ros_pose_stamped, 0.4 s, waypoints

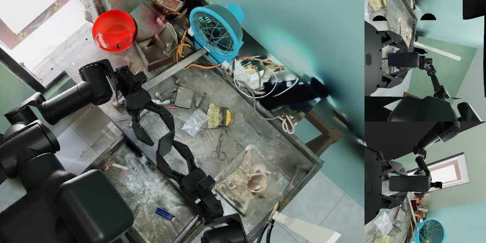R 299 67 189, 0 99 -14, 96 -4 -26, 61. L 311 93 229, -6 -100 -7, -97 4 25, 76. Camera 209 -128 1395, 15 19 -97, 78 -63 0
right_pose: {position: {x: 0.2994, y: 0.0674, z: 0.1888}, orientation: {x: -0.600, y: -0.458, z: -0.398, w: 0.521}}
right_gripper: {position: 0.0612}
left_pose: {position: {x: 0.3111, y: 0.0932, z: 0.2292}, orientation: {x: 0.566, y: -0.462, z: 0.401, w: 0.553}}
left_gripper: {position: 0.0762}

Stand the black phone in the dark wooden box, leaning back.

right_pose: {position: {x: 0.2995, y: 0.0675, z: 0.1890}, orientation: {x: -0.599, y: -0.458, z: -0.398, w: 0.522}}
right_gripper: {position: 0.0197}
left_pose: {position: {x: 0.3101, y: 0.0747, z: 0.2287}, orientation: {x: 0.565, y: -0.462, z: 0.401, w: 0.553}}
